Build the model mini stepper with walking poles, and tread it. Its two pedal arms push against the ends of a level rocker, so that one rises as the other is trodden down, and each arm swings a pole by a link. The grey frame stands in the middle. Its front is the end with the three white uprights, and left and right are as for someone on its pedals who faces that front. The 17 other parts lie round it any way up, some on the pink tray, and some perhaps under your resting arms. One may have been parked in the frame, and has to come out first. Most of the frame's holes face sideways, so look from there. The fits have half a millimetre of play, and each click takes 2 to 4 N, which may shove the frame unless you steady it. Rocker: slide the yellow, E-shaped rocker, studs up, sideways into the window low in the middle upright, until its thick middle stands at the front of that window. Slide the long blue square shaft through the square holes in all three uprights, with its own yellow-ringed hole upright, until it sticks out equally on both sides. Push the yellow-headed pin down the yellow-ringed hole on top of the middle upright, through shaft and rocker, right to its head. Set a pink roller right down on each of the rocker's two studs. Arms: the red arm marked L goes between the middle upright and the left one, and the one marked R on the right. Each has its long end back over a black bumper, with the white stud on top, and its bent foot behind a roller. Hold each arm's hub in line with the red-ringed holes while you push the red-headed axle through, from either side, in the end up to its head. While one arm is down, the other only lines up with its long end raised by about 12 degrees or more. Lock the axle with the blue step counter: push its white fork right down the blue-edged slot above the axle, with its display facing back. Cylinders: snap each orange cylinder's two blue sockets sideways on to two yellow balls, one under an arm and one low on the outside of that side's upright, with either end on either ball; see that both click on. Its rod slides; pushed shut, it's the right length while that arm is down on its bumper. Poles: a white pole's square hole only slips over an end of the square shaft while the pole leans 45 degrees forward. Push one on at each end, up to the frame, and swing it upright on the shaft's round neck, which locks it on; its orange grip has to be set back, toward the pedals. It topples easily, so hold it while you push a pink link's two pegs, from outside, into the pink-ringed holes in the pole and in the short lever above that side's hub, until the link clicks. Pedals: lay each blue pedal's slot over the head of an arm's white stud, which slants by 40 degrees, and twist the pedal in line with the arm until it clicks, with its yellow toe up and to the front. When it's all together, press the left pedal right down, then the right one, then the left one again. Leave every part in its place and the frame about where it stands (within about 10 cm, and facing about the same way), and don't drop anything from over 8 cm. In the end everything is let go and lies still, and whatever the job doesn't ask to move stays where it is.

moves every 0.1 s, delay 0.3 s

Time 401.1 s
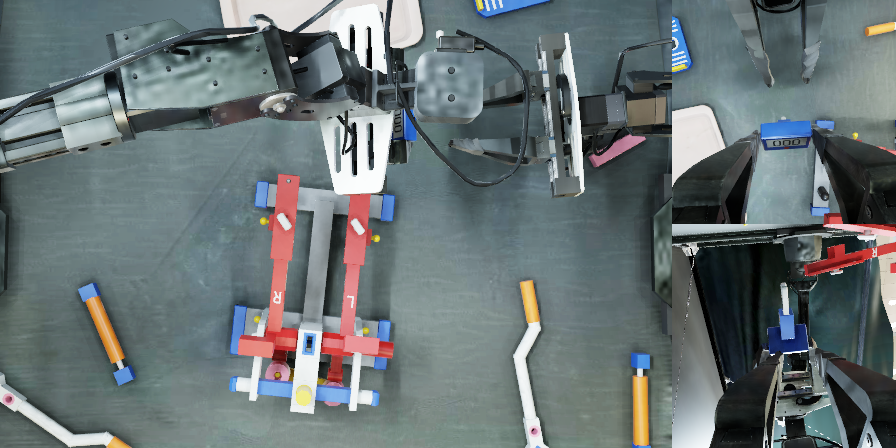C588 R530677279402518491509495400023 L519673281552585500502499400039

R508516465516485492500 L505473468503521504490
R509516468517485492500 L502472465502522504490
R510516470517485493500 L501472465502523504490
R511517472517486493500 L498473468502523504490
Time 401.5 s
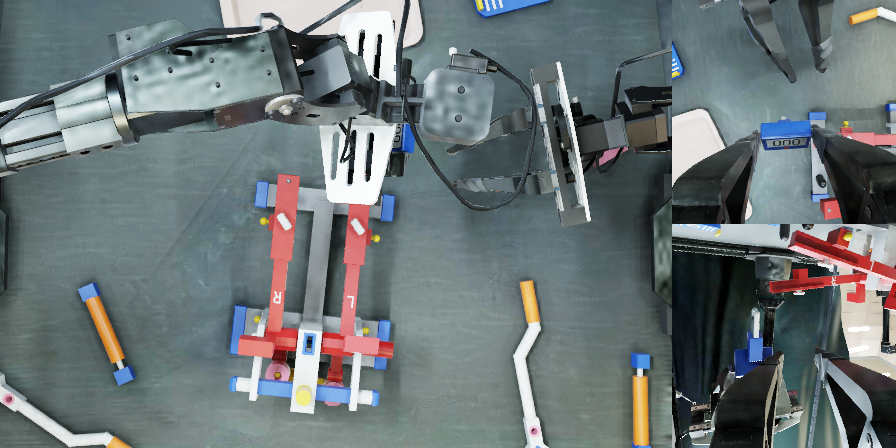C588 R531680268406527480524512404023 L518669277548588495489500401039

R512518472517486494500 L496473468503523503490
R513517475518486494500 L494473468503522503490
R514517477518486495500 L492473468502523502490
R514516480518486495500 L490474469502523502490
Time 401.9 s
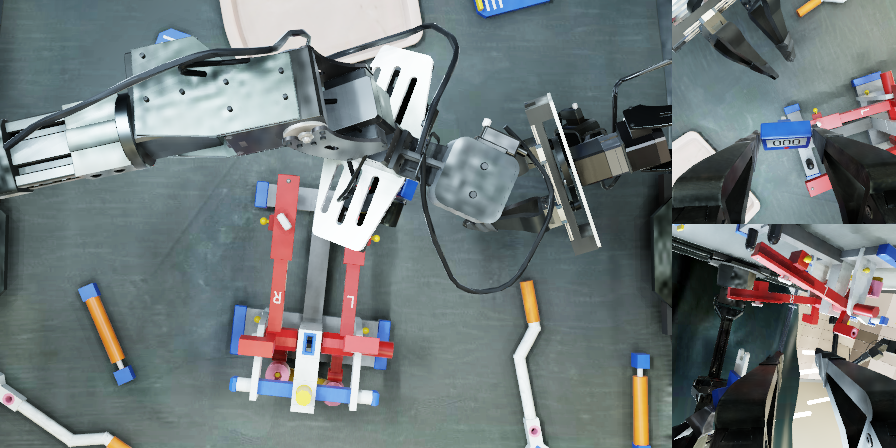C588 R533683259412537471541530414023 L518660266540590485462502408039

R514516481519486496500 L488475470502523502490
R514516482519486496500 L486476472502523502490
R514516484519486497500 L485477472502523502490
R515515486519486497500 L485481473502523502490
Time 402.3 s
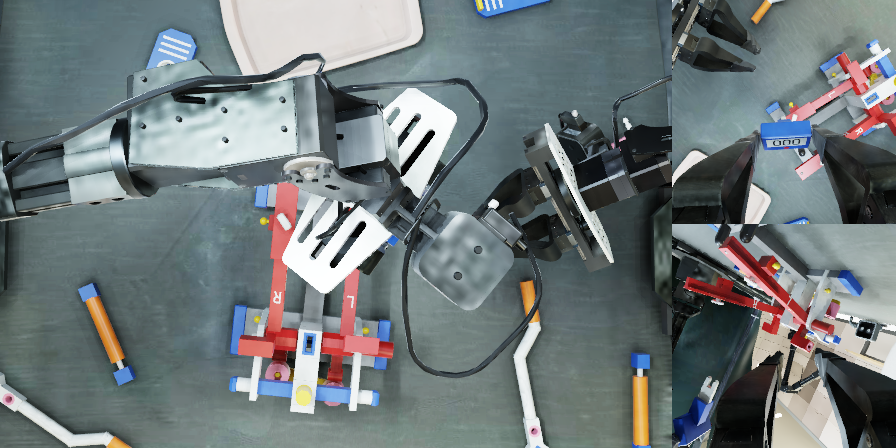C588 R537686252419547466556546431023 L515651256531592478438503421039

R515515488519487498500 L485487474502523502490
R514514490520487499500 L488500474501523501490
R513514491520487499500 L490511474500523501490
R513512493519487499500 L490523474500523501490
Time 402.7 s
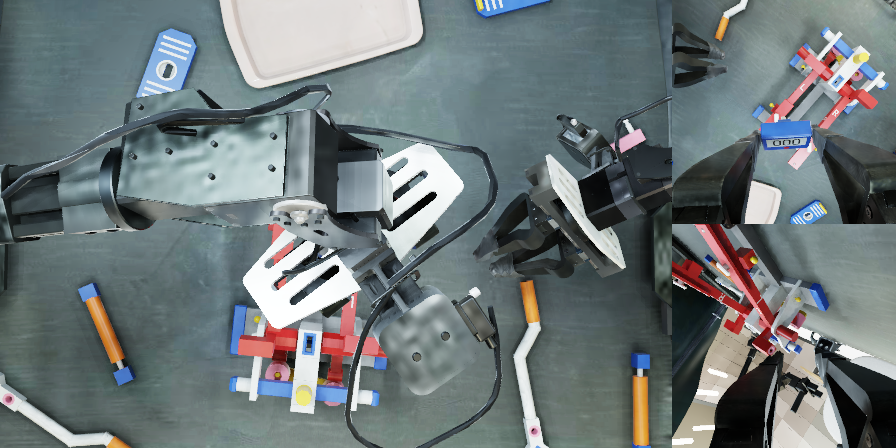C588 R540689247425555464566559453023 L510645247522594473419502442039

R512512494519487499500 L489528474499523501490
R509510497513491499500 L491517482499515500490
R509510498513492500536 L490517482498514500490
R510510498515491501536 L488521481498516500490
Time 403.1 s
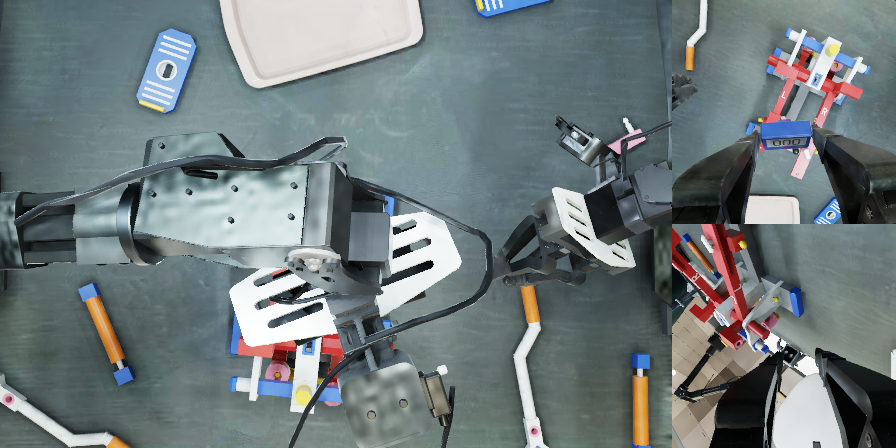C588 R544691244429562466570568478023 L507651239511595470406500467039

R508509499513492500522 L489518482498514500490
R508508499514491500505 L486518482498514500490
R509509500517490501500 L484520481498516499490
R508507499519488503500 L483521482498515499490
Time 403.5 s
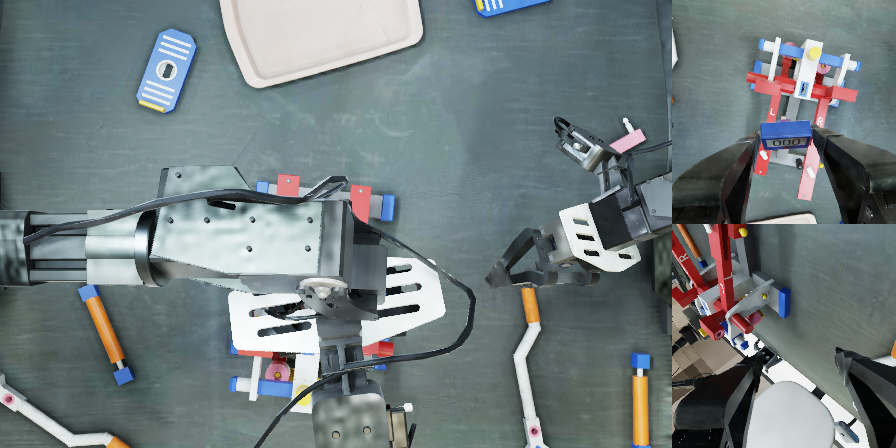C588 R546691243430564468569572495054 L504659234505594467401499483039

R508507500520488503500 L485519483498513499490
R507506501520488503500 L489516487498509499490
R506506502518490503500 L493515492499505500490
R505506502514492502500 L495510495499503500490
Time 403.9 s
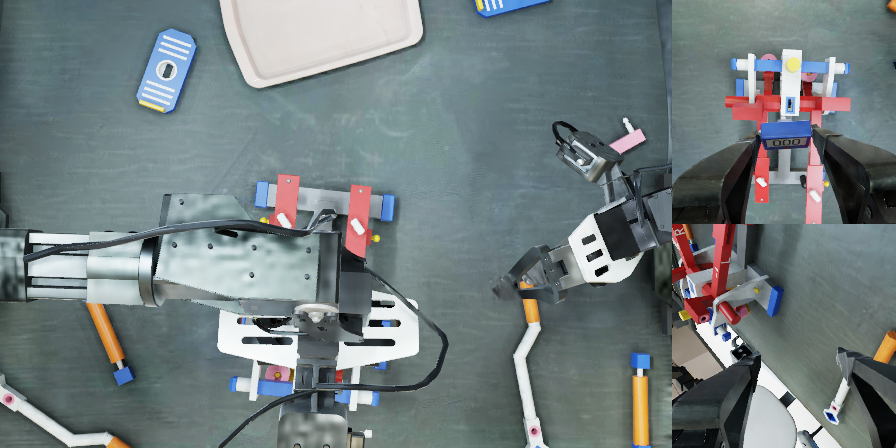C588 R548692242431567472564574520058 L499669228497594465400498503039

R504504503515492503500 L497504496
R504503503517490504500 L498499496
R503501503519488505500 L498498496
R503500503520488505500 L498498497
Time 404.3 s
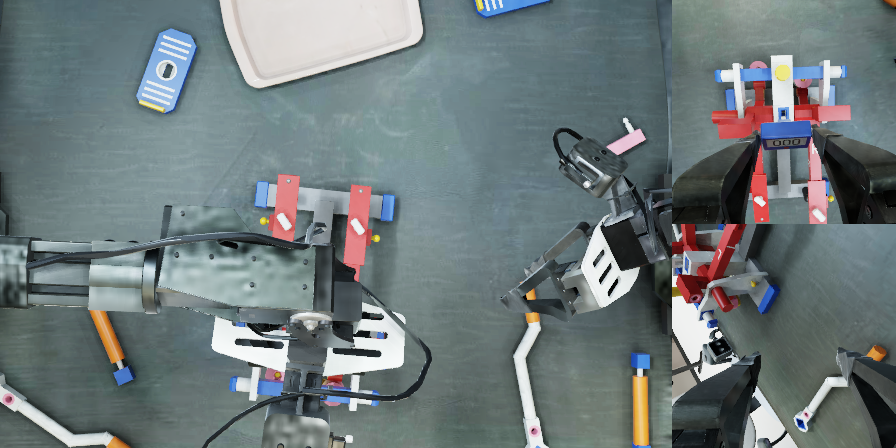C588 R549691241431568476556572541058 L497674226495593465400498508039

R502499503520489506500 L498497496
R501498503520489507500 L498497497
R500497503519489507500 L499497498
R500496503517490507500
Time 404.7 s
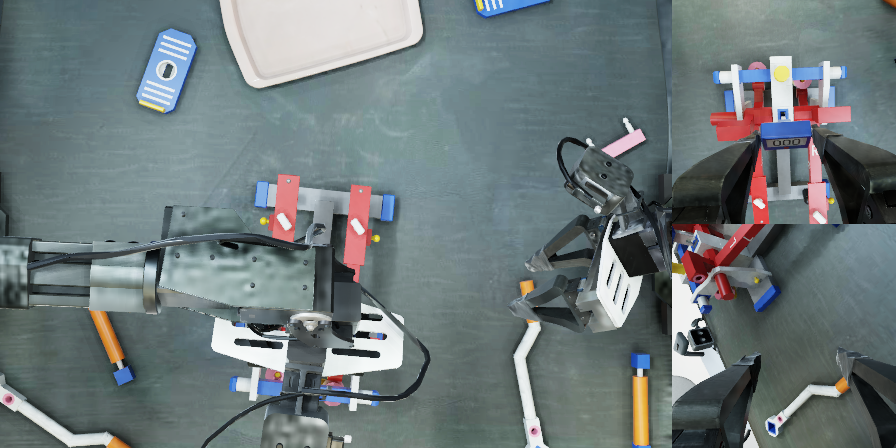C588 R549690241428567481544565562058 L497675226495593464400498509039

R500498503514493505500
R500502503508497502500
R500503503504499501500
R500504503
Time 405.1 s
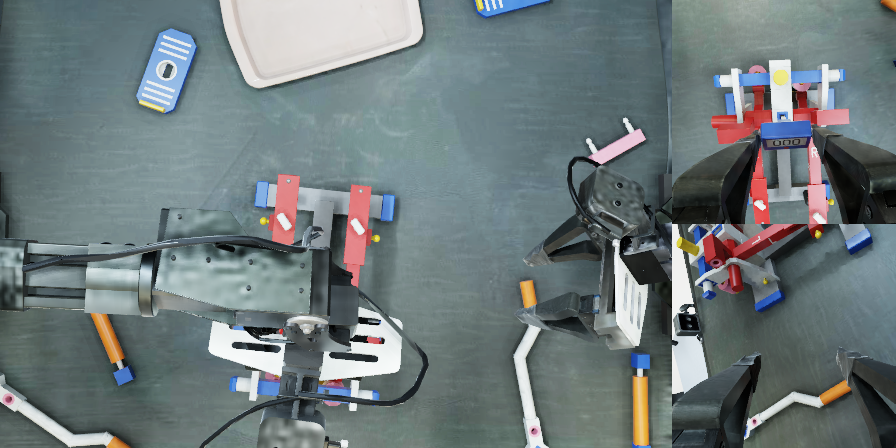C588 R549687241424563484528554579058 L497674225495593464400498509039

R500504503
R500505504
R501505504
R500504503
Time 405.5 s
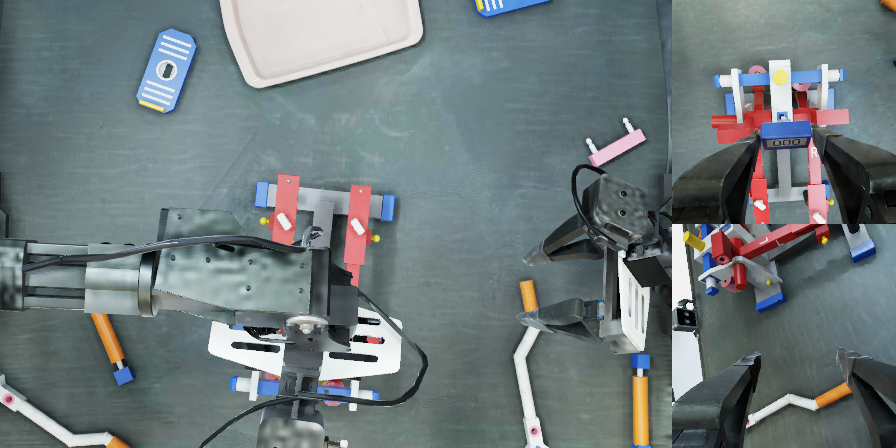C588 R549686241423562484524551582058 L497674225495593464400498509039

R500503502
R500503501
R500502501
hold
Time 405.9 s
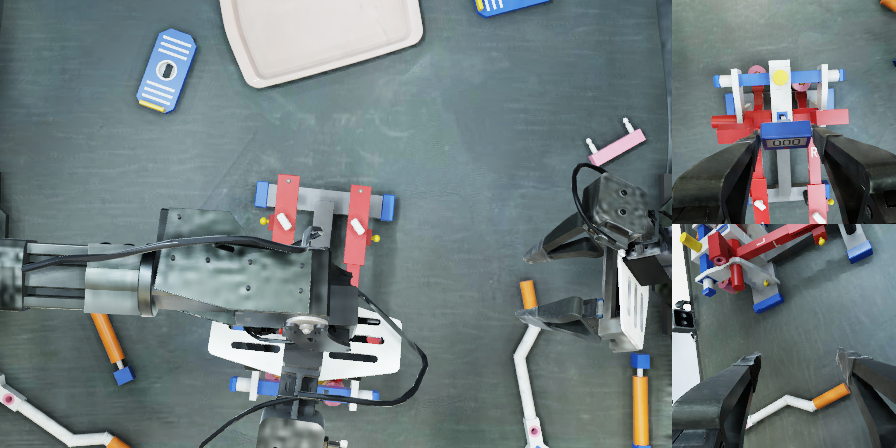C588 R549687241423562485525550583058 L496674225495593464400498509039

hold
hold
R499495500506496503500
R498491499513492507500
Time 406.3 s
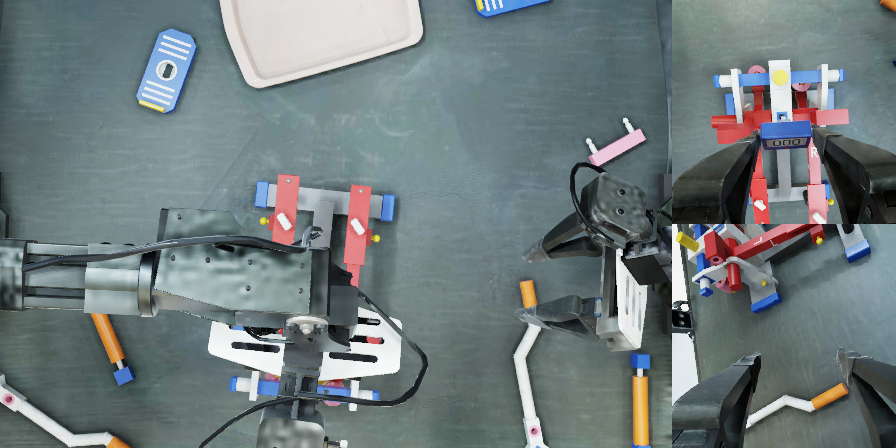C588 R549687242423563486525550583058 L496674225495593464400498509039

R498486497517489510500
R497483495518488511500
R497482495517488512500
R497481495517488512500
R497481494516489512500
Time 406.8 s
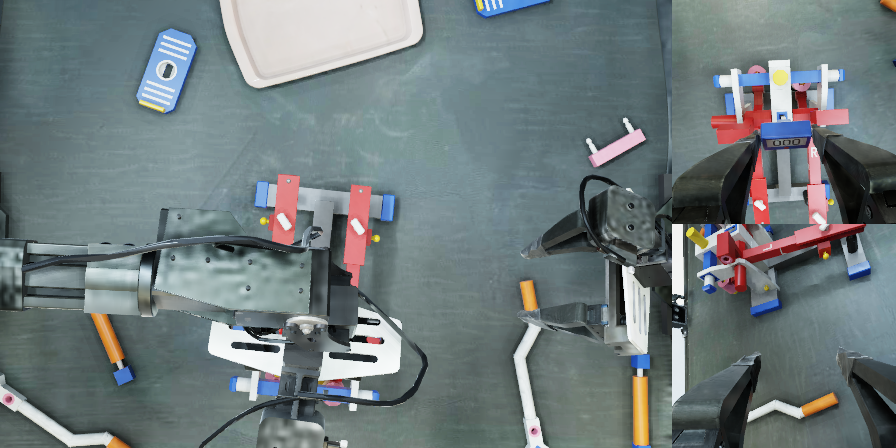C588 R548685242420559488515539591058 L496674225495593464400498509039

R498480493516489512500
R498480492515490512500
R499481493514491512500
R499485493511492510500
